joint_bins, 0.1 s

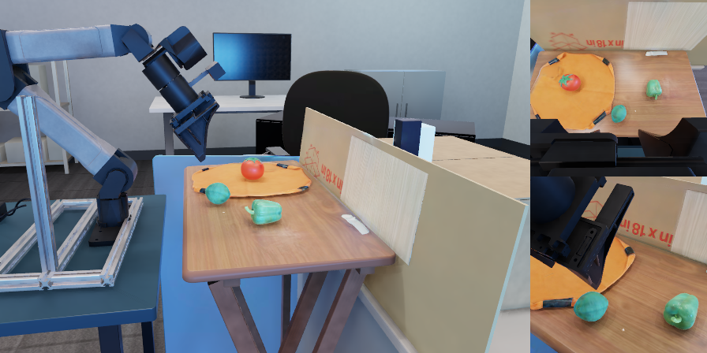R joints -2 44 48 -58 -1 -2, 180 -4 116, 60 0 -80, 0 -100 0, 74. Camera 151 -897 317, 18 94 -28, 98 -19 1

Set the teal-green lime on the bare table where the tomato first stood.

done
